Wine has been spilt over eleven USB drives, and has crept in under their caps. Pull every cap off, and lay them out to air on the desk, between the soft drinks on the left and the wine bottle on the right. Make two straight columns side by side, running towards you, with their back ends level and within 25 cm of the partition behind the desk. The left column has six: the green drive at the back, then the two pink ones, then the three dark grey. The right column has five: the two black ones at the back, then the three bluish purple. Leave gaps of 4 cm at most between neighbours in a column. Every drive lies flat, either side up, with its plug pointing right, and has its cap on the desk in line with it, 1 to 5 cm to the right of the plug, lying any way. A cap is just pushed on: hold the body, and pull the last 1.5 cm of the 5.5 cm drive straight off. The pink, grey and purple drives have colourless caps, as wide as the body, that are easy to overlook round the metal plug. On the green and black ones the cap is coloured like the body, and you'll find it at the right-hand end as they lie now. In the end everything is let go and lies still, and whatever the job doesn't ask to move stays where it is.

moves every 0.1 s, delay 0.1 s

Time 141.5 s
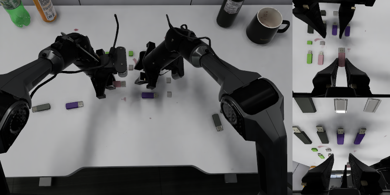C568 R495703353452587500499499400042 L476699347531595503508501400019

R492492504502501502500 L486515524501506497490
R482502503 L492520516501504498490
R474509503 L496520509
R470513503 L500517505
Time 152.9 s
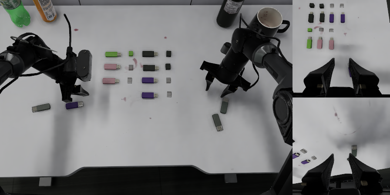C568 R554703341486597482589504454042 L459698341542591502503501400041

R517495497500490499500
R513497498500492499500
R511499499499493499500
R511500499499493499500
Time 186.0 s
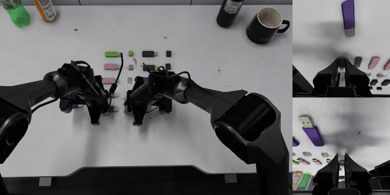C568 R488712329457590503497502400017 L467711325519598498499503600018

R507501498 L500503500
R507501498 L500503500
R507501498 L500503501
R507501498 L500503501
R507501498 L500503501
R507501498 L500503501
R507501498 L500503501
R507501498 L500503500
R505501498 L500503500
R503501498 L500502500
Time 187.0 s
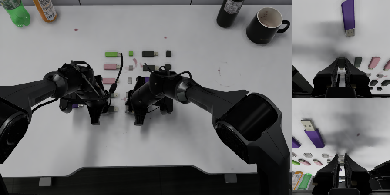C568 R489712329458590503497502400017 L467711325519598498499503600018

R502501498
R502501498
R502500498
R502501498
R501501498
R501501498
R501501498
R501501498
R501500498
R501501498
R501500498499499500520 L500500500500500501518
R501500498499499500520 L500500500500500501518
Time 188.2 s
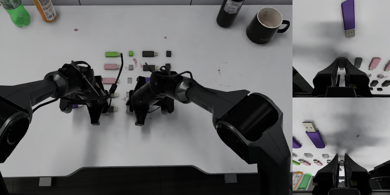C568 R489712329458591503497502400019 L467712325519598498499503600021

R501501498499499500514 L500500500500500500512
hold
hold
hold
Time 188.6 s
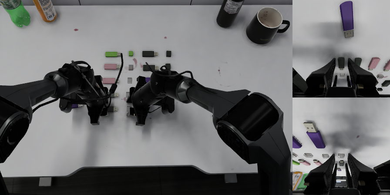C568 R490712329458591502498502400036 L467712325518598498499502600036

hold
R502488498499500500507 L498487499
R505475499499500500507 L496475499
R516469500500501498500 L487468500500498499506
R526470502501501497500 L479467502500497497506
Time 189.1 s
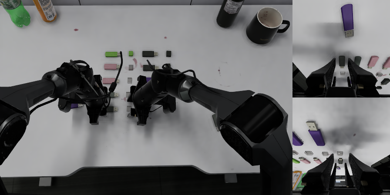C568 R491708328458591501499501400042 L466709325519598498499503600037

R536481503501501495500 L471477504500495495500
R542491501500500493500 L468486502499495494500
R542497501500500493500 L469493500498495493500
R543498501500500493500 L470495500499494493500
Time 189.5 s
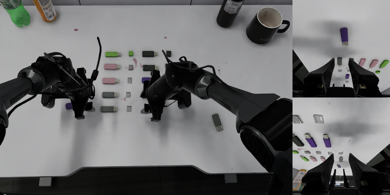C568 R502701329463593501499501400042 L457703327523597499493502600041

R541499501501500493500 L471496500500494493500
R538499501501500494500 L473497500501494493500
R530499501501500495500 L479497501502495494500
R525499502501500496500 L484499502503496495500
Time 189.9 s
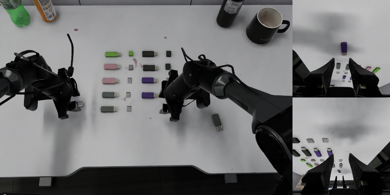C568 R516701329469595501498500400042 L447703326530595500486504599041

R520499502501500497500 L487500503503496496500
R518499501501499497500 L489501503503497497500
R515499501 L490500504503497497500
R510499501 L493500503502498498500
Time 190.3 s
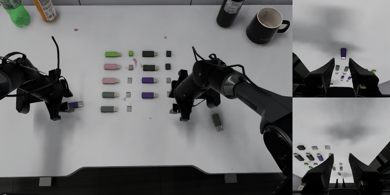C568 R523701329473596501498500400042 L442704326534594502483504598041

R505499501 L497502502
R502498501 L500505501
R501498501 L500507501
R501498501 L500509500
